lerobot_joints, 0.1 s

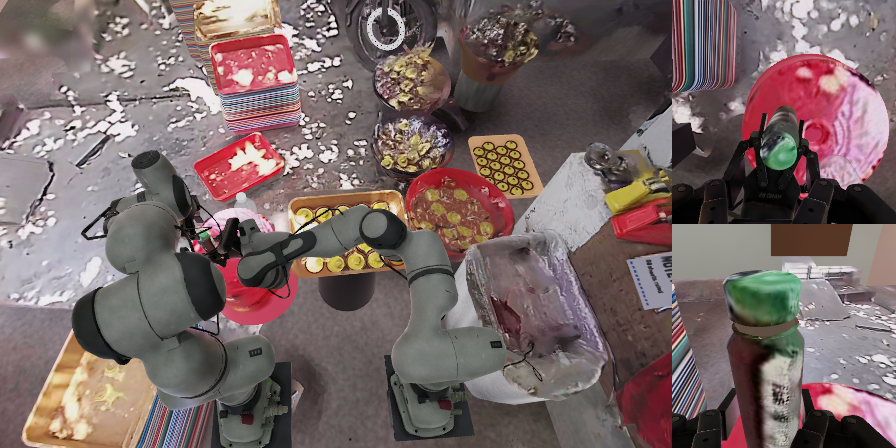R joints 3 84 61 -102 -6 207 -74, 463 406 529, 25 88 -40, 96 -26 4, 53. L joints 15 -6 3 -138 -2 133 -66, 458 402 666, 3 -2 -100, 100 -9 4, 56. Camera -170 4 1715, 51 -3 -86, -7 -100 0
{"right_j1.pos": 3.4, "right_j2.pos": 83.8, "right_j3.pos": 61.0, "right_j4.pos": -102.2, "right_j5.pos": -5.6, "right_j6.pos": 206.6, "right_j7.pos": -73.8, "right_grip.pos": 61, "left_j1.pos": 15.4, "left_j2.pos": -6.0, "left_j3.pos": 3.0, "left_j4.pos": -138.1, "left_j5.pos": -2.4, "left_j6.pos": 132.5, "left_j7.pos": -65.9, "left_grip.pos": 64}

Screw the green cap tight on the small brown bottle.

{"right_j1.pos": 3.0, "right_j2.pos": 83.7, "right_j3.pos": 61.4, "right_j4.pos": -102.5, "right_j5.pos": -5.9, "right_j6.pos": 206.3, "right_j7.pos": -74.0, "right_grip.pos": 15, "left_j1.pos": 15.4, "left_j2.pos": -6.0, "left_j3.pos": 2.9, "left_j4.pos": -138.3, "left_j5.pos": -2.3, "left_j6.pos": 132.9, "left_j7.pos": -66.2, "left_grip.pos": 64}
